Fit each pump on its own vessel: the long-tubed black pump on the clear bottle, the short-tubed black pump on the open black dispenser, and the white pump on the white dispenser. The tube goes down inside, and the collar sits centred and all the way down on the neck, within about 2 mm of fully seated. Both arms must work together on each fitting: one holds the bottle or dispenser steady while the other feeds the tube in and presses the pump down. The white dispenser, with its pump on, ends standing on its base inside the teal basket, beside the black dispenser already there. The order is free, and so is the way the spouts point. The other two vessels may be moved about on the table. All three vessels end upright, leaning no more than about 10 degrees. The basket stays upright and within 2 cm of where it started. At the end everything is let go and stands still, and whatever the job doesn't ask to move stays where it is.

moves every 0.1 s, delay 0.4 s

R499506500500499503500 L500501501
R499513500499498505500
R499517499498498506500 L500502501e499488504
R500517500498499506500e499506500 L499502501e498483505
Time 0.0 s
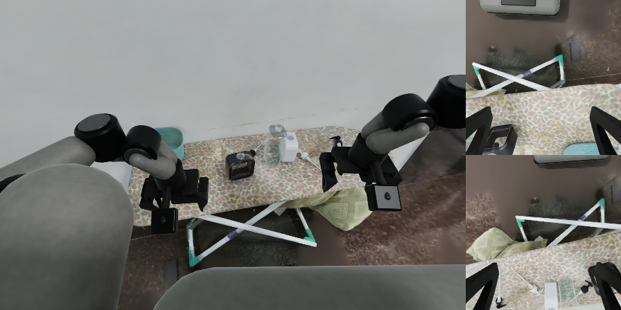C546 R559607324499600499400499505089e619544264 L469620320505600496400505495089e408561261

R499516500499498507500e499506500 L497500503
R499514500499498506500 L497499504
R499513501499498506500 L499501501
R498516500499498506500 L500502500e499486505
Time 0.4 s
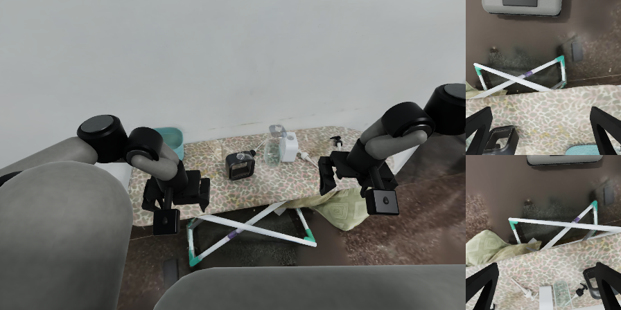C546 R558611324493600498400493503089e619547264 L470621319506600495400506496089e408560261

R499517500499498507500 L500502500e500484505
R498517499498498507500 L498498503
R499517499498499507500 L497498506
R498514500499499506500 L499501502
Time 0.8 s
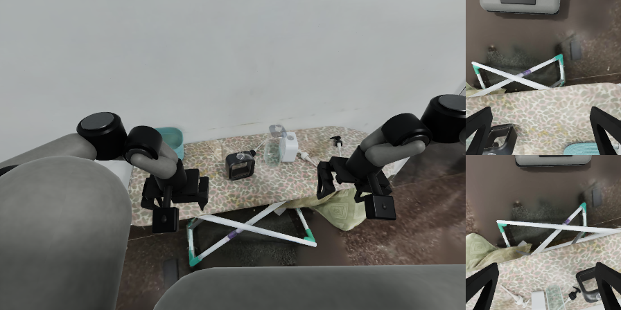C546 R558617325484599497401484501089e619550264 L469621320505600496400505496089e408558262

R499514500499498506500 L499502501e500491503
R498515499499498506500 Le500489504
R498517499498498507500 L499499503
R498517499498498507500 L497499504
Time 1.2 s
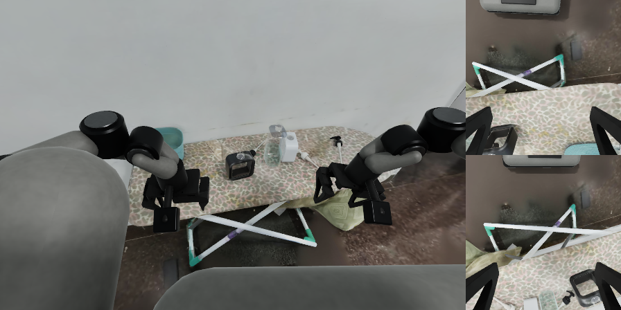C546 R557623325476597496403476499089e618557264 L469622321505600496400505495089e408554264

R498516500499499507500 L498502502
R497514499499499506500
R498515498498498506500 L500501501e501494503
R498515499499498507500e493515502 L500501501e501492504
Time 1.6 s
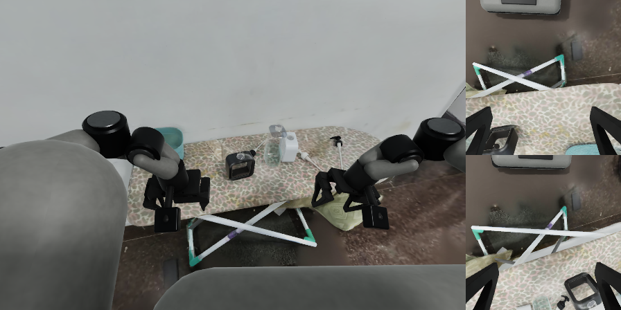C546 R557628326468595494405468497089e616564264 L469622322505600496400505496089e408553265

R498515500499498507500e492515502 L500500502
R498516499498498507500 L500500504
R497516499498498507500 L501501502
R497514499499498506500 L500501501
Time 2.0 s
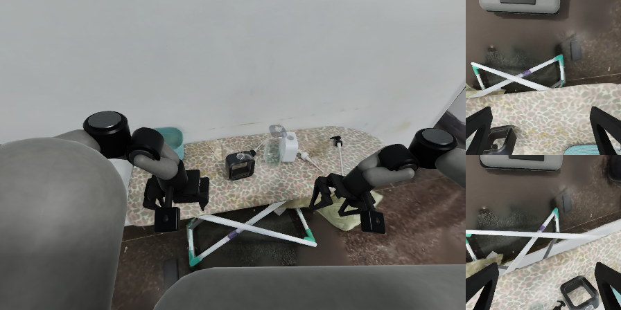C546 R556634326461592493408461496089e613571263 L469623322505600495400505496089e408552265

R496514498499498506500 L500501501
R497515499498498507500e489515502 L500502501
R496516498498498508500e488516503 L500502501e501495503
R497515498498498507500 L499502500e501493503
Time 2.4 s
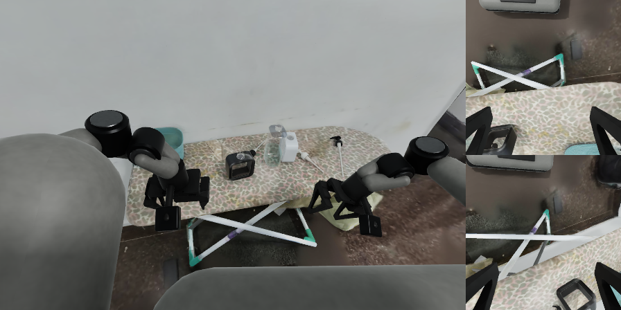C546 R556639327454588492412453494089e610578264 L469623323505600496400505495089e409552266

R496513500499498507500 L500500502
R496514498498499507500 L499499504
R496513497498498507500
R496515496498498507500 L500501501
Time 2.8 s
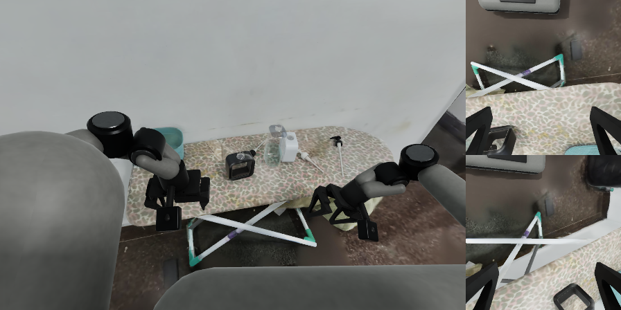C546 R556645327447584490416446492089e605584265 L469625323505600495400505496089e409552267

R495515497498498507500 L500501501
R498515500499498506500e508479516 L500502501
R504512504499499505500e516475520 L500502501
R508509505500499503500
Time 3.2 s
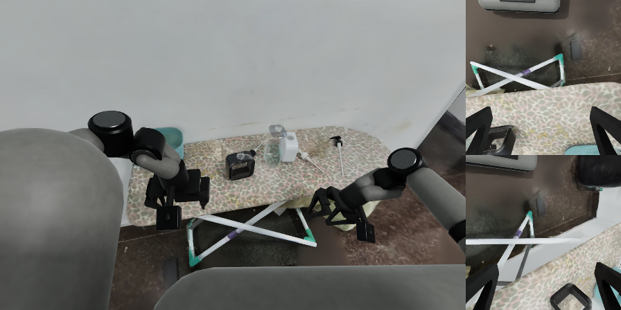C546 R555650328440579489421439491089e601588266 L469625324505600496400504495089e409551267

R508511507501501501500 L500502500
R505513503500499503500 L497505499
R499515500499500503500 L498504499
R501513499499498504500 L498504499e500504499
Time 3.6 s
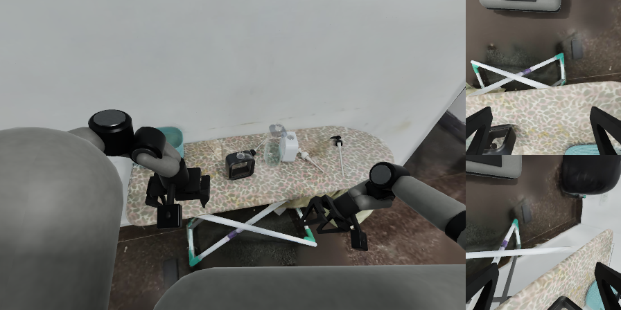C546 R553654330432572484429431491089e605583274 L471624328506600496400506494089e411552270

R500516496498499503500 L499501498e500503499
R501513497498497504500
R500516495498499503500 L499498501
R500513497499497505500 L500499498
